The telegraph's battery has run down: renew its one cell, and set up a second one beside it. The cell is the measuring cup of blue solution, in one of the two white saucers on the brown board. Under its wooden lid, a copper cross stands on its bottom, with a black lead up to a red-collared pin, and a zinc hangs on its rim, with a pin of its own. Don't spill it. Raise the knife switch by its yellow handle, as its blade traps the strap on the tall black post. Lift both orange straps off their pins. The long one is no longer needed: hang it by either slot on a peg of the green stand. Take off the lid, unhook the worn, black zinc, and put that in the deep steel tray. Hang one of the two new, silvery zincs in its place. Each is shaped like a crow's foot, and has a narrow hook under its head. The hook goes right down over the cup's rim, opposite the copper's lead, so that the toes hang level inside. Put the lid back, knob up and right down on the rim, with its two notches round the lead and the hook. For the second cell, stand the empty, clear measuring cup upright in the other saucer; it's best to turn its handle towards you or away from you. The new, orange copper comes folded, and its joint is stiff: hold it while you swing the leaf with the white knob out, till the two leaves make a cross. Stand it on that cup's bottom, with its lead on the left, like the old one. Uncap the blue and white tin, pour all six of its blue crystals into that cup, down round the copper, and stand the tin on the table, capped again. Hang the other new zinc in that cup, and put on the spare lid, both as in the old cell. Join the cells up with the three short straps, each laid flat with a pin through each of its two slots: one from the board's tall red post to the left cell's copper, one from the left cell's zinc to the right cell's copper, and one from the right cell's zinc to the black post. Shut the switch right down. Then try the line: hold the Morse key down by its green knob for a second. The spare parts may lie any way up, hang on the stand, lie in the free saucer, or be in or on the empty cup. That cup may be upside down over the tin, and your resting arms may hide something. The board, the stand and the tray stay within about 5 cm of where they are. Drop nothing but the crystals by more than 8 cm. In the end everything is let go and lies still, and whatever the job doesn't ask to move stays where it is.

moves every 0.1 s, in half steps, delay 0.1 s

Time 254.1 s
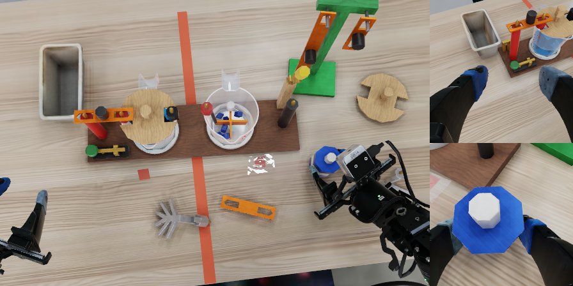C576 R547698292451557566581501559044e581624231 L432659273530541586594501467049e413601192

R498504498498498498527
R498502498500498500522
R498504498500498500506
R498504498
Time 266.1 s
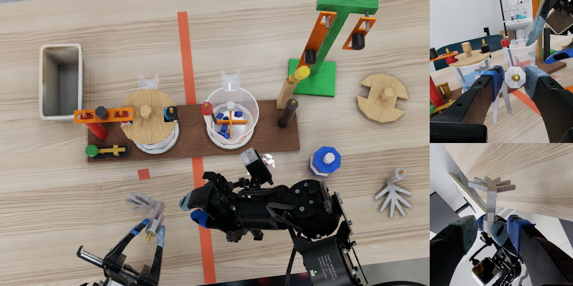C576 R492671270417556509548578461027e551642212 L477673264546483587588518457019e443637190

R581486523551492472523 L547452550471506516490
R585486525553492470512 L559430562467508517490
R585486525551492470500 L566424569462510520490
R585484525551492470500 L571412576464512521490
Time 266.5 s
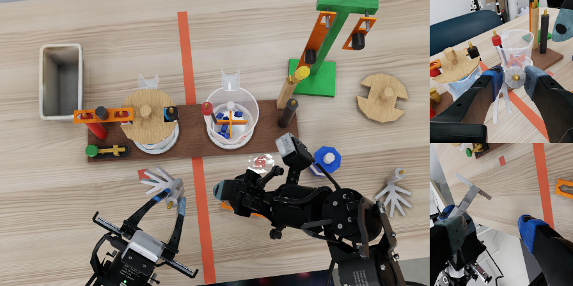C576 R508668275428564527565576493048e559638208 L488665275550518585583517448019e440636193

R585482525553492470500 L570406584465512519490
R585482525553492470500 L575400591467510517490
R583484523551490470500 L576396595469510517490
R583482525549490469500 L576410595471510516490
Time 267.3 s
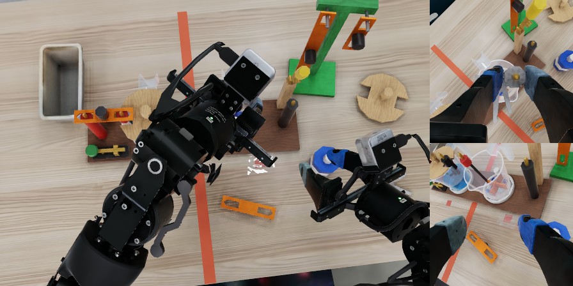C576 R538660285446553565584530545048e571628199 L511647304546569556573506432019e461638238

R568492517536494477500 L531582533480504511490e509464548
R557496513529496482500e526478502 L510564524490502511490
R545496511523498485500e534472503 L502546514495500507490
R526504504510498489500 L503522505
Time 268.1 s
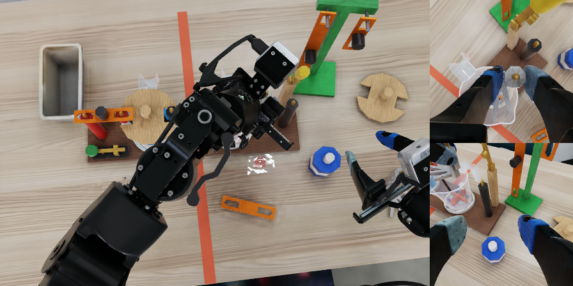C576 R552657289451540577585501553048e575624198 L518663309543578545570502429019e463632246

L496500501
hold
hold
hold
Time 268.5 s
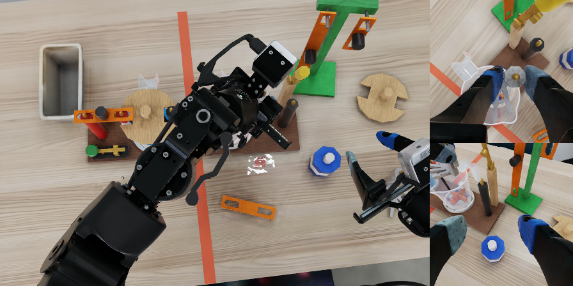C576 R553657289451540577585500553048e575624198 L517663310543578545571502429019e463632246

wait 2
L498518500500504500490
L496536499500510500490
L494550497498508502490
L495554495
L501534494e491498503
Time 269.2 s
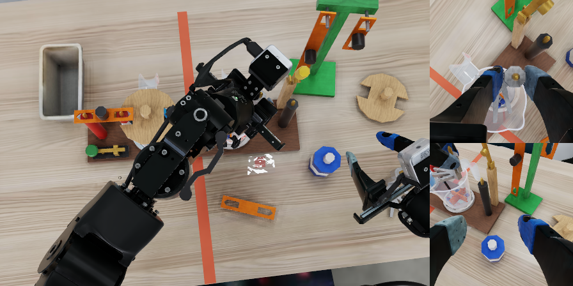C576 R553657289451540577585500553048e575624198 L516670311544578545568504427019e462632246

L501516492e491496505
hold
L499496504
L502498502
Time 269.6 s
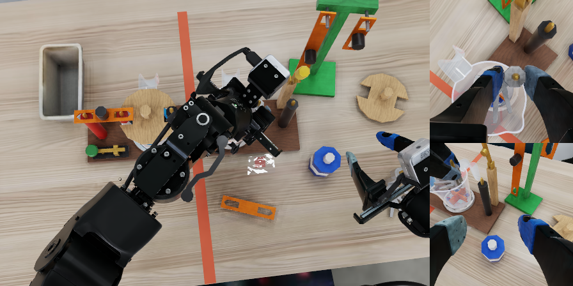C576 R553657289451540577584500553048e575624198 L516673309544579543567503426019e462632246

hold
hold
hold
L504496501503496496490
L506492501503492494490
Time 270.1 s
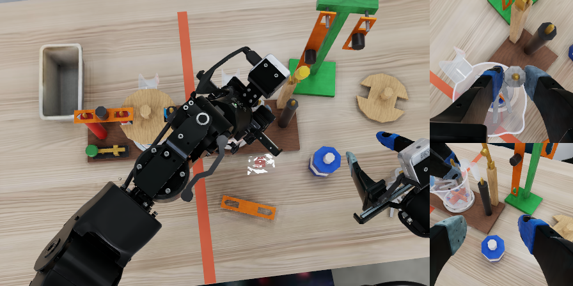C576 R553657289451540577584500553048e575624198 L516672310544578544568503427019e462632246

L504494499503496496490
L503500496
hold
hold
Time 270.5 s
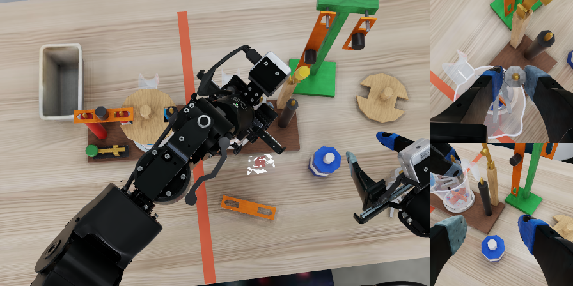C576 R553657289451540577584500553048e575624198 L517671310544577546569503428019e461633246

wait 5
L498510498498500498490
L497518495499502496490
L495526495499502496490
L494530497497500493490
L494524497e489496504
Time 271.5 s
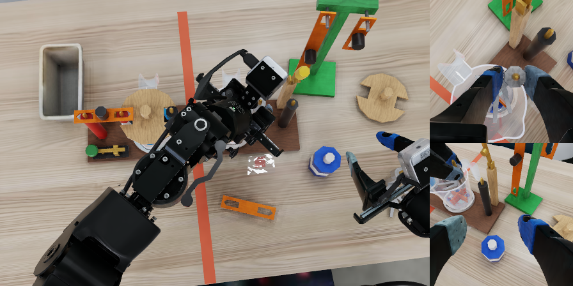C576 R553657289451540577584500553048e575624198 L517674310548574546569501428019e461633245

L496516497e487494508
L496508499500502502515
L496504501500500502515
L496504499500500502512
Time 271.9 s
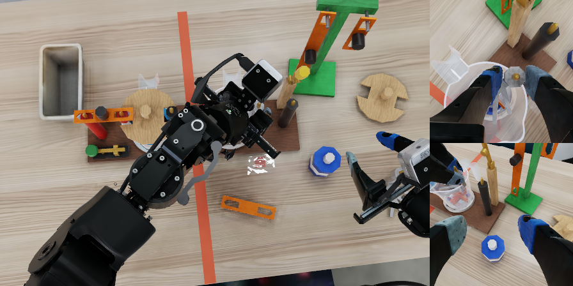C576 R553657289451540577584500553048e575624198 L517676310549574546569499428031e460633246

L496504499
L496504499
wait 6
R507510509494508499500 L489486490
R515520519490518498500 L479468480
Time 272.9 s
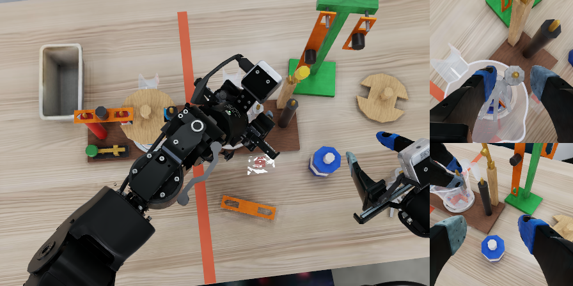C576 R553658289453543577585501552048e575625199 L515676309548575546569499428032e458633245

R525532536486530500500 L470454473
R533542546482538499500e497522534 L462452470
R538550553478544499494e493528545 L435466465507492495500
R540554555474546498494 L411480464513486492500
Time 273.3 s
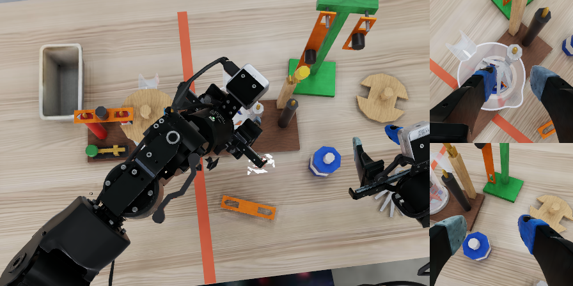C576 R559665296471552580595503532047e574628204 L509668304549574547570500428032e450634241

R539552559476548500495 L382494451513480492518
R535554558476548500500 L371494445513478492518
R538554557476548498500 L363492442513478492510
R536554556476548500500 L362494440513478492500
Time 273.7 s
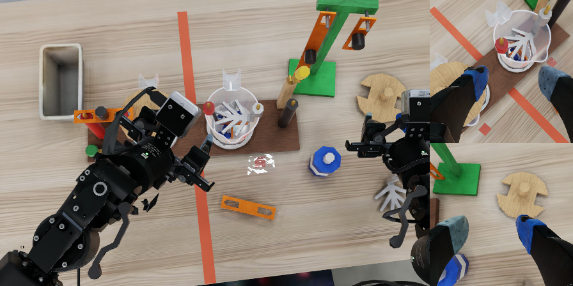C576 R570678309504568573600503492044e569635219 L484663295547562563580501440049e430631221

R531550549478542501500 L360496438513478492500
R525546544482534499500 L362498436513478494500
R517538535490520500500 L362500436511478496500
R506532527495508503500 L365502434509478495500
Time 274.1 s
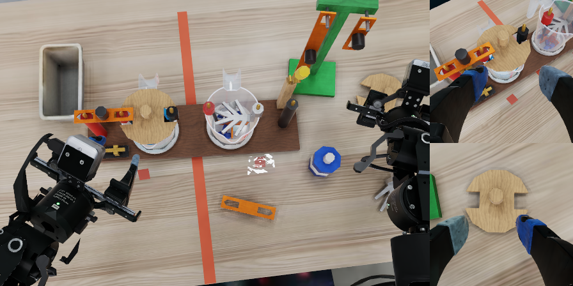C576 R577687318521577561595500468044e563638233 L457660285539548578589501455050e416617204

R502518514 L376504438507482497500
R497506506 L388510440504484499500
R495500503 L418510453502490498500
R493498503 L441512460498494500500
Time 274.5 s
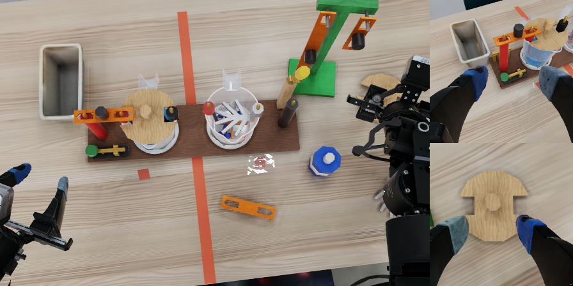C576 R578690319521577559594500466044e562638237 L436658276530539587594500467050e410599199

R493498503 L473506478
R495498503 L494508489
R495500503 L503502496
R497498504
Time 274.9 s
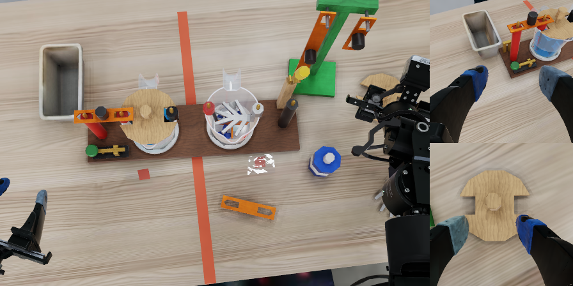C576 R577690320521577560594500467044e562638237 L432659273529540587595500468050e409594201

hold
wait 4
R508516511500502498500
R514532525
R510538524
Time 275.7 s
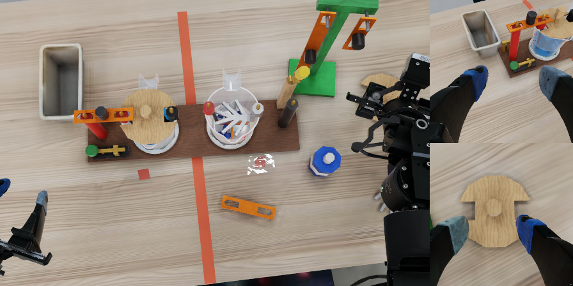C576 R579692323522576561594500466044e560637241 L432659273529540587595500468050e409594201

R509536520
R506524513
R501514504
R500506500498502500460
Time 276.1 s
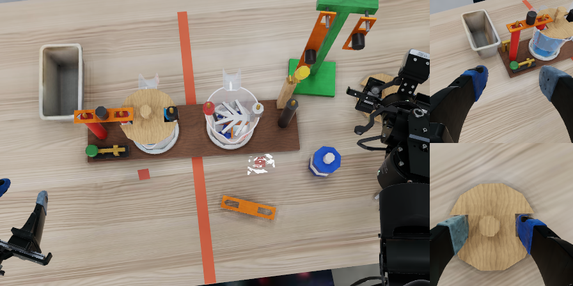C576 R580697326522577560594500465044e559634248 L432659273529540587595500468050e409594201

R498504500498500500460
R498502502500500500471
R498502500500500500483
R498502498500500500483
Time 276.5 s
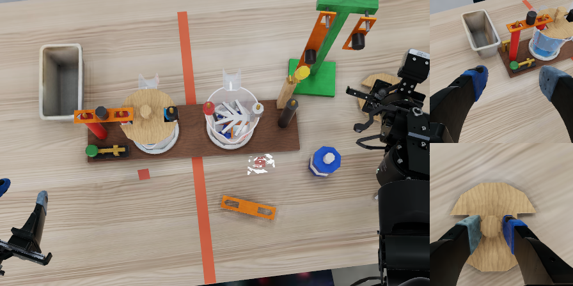C576 R580697326523577560594500465017e558634248 L432659273529540587595500468050e409594201

R498502498500500500483
R498484500
R498468498
R496450497
R499440494
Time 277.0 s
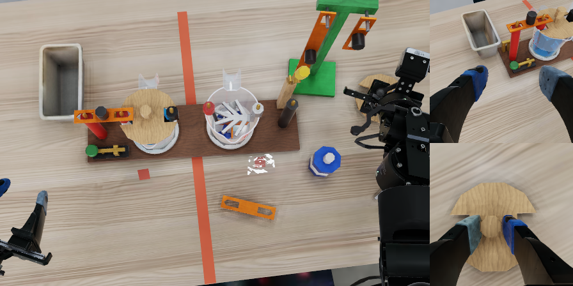C576 R578693325522578558594499466017e560636243 L432659273529540587595500468050e409594201

R479440466502496500490
R459440441502492500490
R442438418504490501490
R435430411504490501490
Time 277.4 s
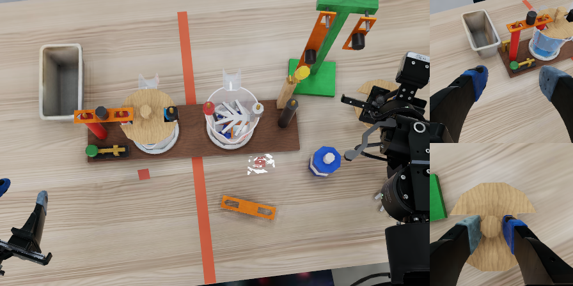C576 R572684316520578559595499469017e563638232 L432659273529540587595500468050e409594201

R433426409504488499490
R433424409504488499490
R429426410504488501490
R426428414504488501490
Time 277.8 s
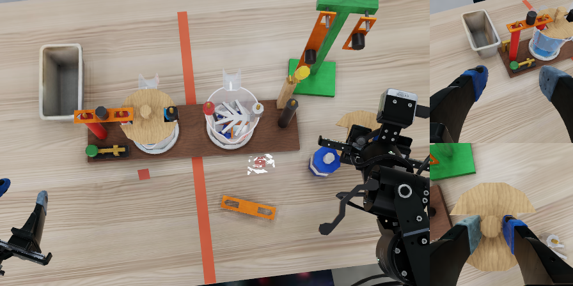C576 R559671297516578560597499475017e565637215 L432659273529540587595500468050e409594201

R409440447504486501490e464510468
R392454479502484502490e439530505
R378472528501484506490
R379484562503484505490
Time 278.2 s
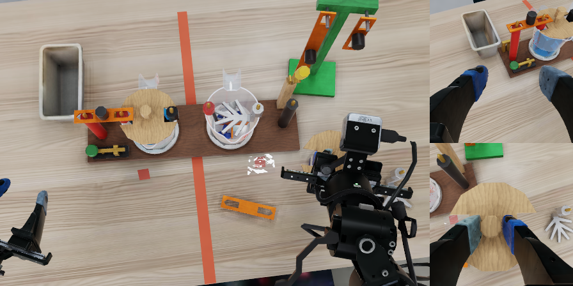C576 R541661288512578562599497484017e558639211 L432659273529540587595500468050e409594201

R382494579502486502490e405528590
R382500579500486502490e400514584
R390502570499488504490
R405502564500488502490
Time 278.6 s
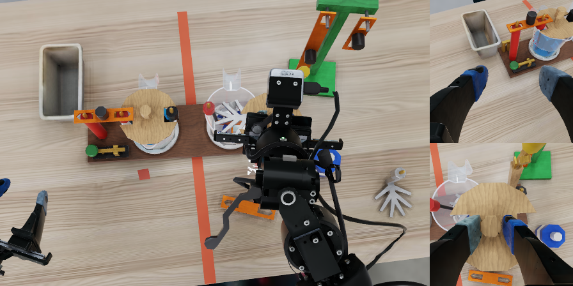C576 R516660304504577564600499494017e541644228 L432659273529540587595500468050e409594201

R438520545500492500490
R463536527
R489550506
R498546500
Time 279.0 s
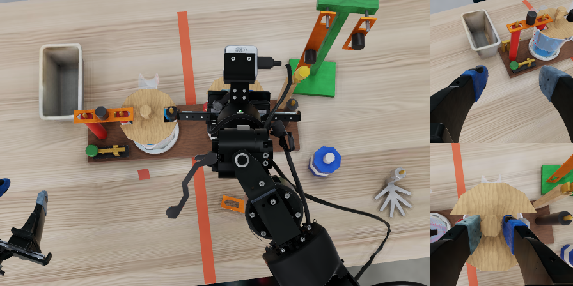C576 R507665311502576565600499498017e535643235 L432659273529540587595500468050e409594201

R503528496e512502500
R501514496e512500504
hold
hold
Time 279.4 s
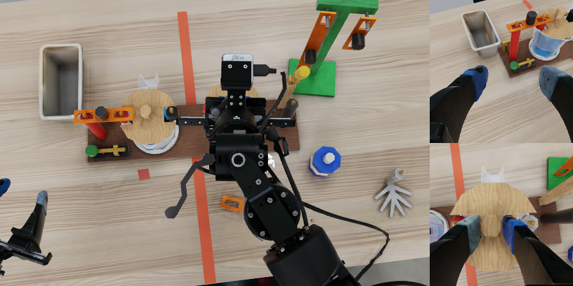C576 R507669311502577564600499498017e536643234 L432659273529540587595500468050e409594201

hold
hold
R502508502
R500518502
R500524500
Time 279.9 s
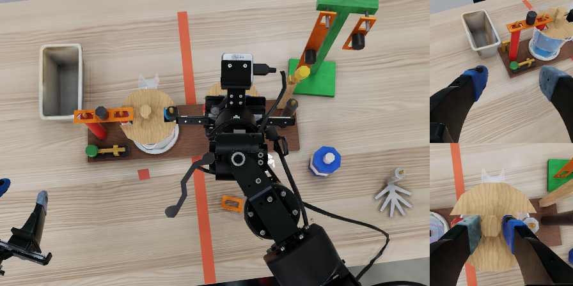C576 R507670312502576565600499498017e536643234 L432659273529540587595500468050e409594201

R500524498
R501518496
R501512496
R498506498498500502516
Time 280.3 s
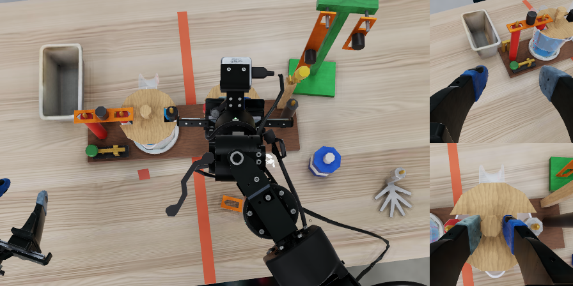C576 R507673312502576565600499498017e536643234 L432659273529540587595500468050e409594201

R499504496498500502516
R501502496498500502513
hold
hold
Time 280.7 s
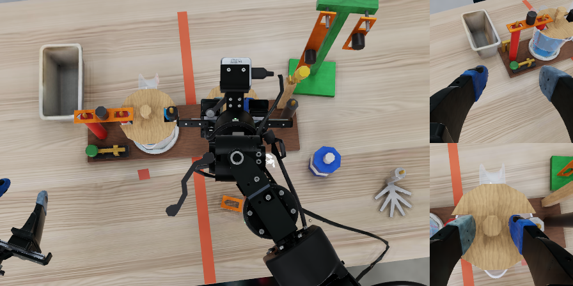C576 R507673311502577564600499498031e536643234 L432659273529540587595500468050e409594201

hold
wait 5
R498484488 L508502513498506502500
R496468473 L516504527493514505500
R499454467 L526500555491520507500
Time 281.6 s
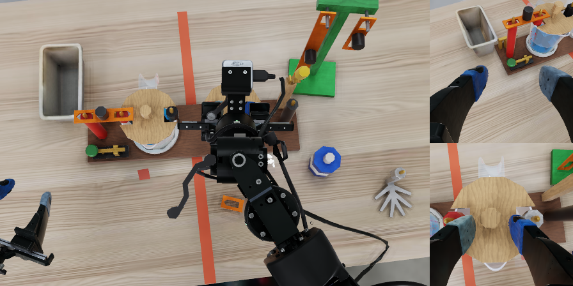C576 R507671308501578562600500498031e537643232 L434661274534545583593499462050e410598201

R500452464 L533498574489526508500
R529462468512488502500 L541490598491532509492
R555474474519478505500 L548488609490536511492
R600484471526472504500 L549488603493534509495
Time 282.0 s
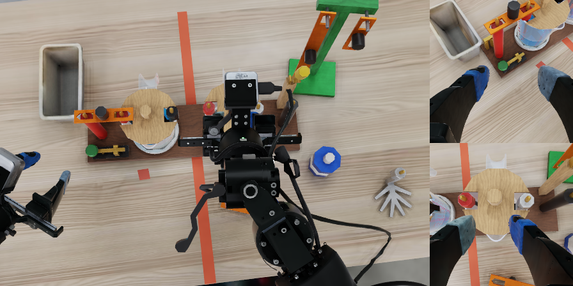C576 R510664301493574566600503507031e546642224 L441664286546560566583499444043e414612205

R622480470534466505500 L550488597495532507500
R641480465536462502519 L539492577502518502500
R644480462536460502519 L528498553504506501500
R633484466532464501511 L517504523e502496527
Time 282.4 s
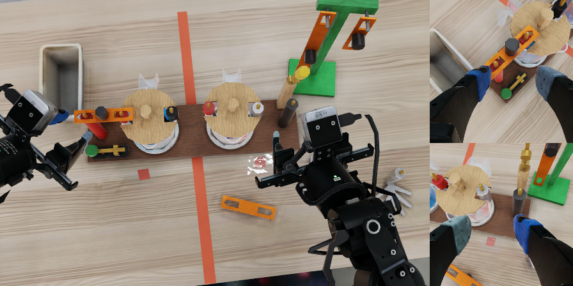C576 R533659294465553577593506537047e569632207 L447665299552563557574500433043e418622218

R620492468524470500500 L509502507e494486513
R586498479516480499500 L497496504
R563502488510488498500 L493496505
R527500494506494501500 L497498504
